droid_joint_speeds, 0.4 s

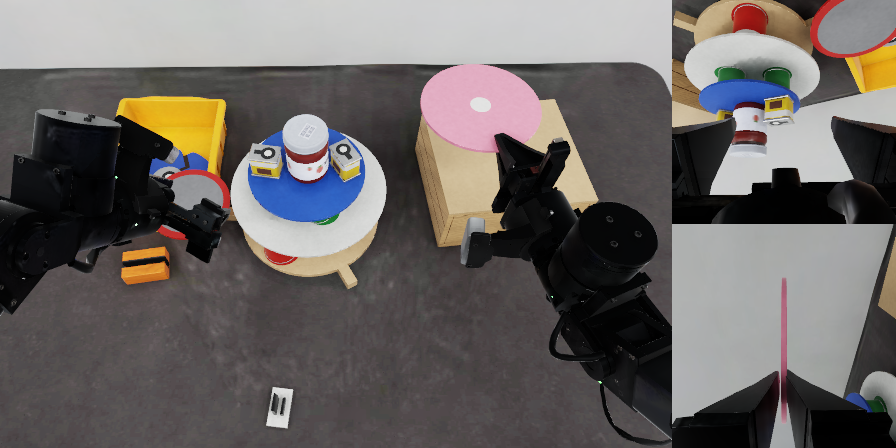R joints 21 65 33 32 9 -90, 380 -190 278, 97 23 -3, -3 0 -100, 4. L joints -19 73 67 -39 8 8, 342 162 229, 60 -35 -72, 51 86 1, 78. Camera 6 -3 734, 51 0 -86, -1 -100 -1

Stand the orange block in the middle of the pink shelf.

[0.21, 0.25, 0.09, 0.16, -0.07, -0.01, 1.00, 0.17, -0.40, -0.36, -0.03, -0.04, -0.04, 0.11]
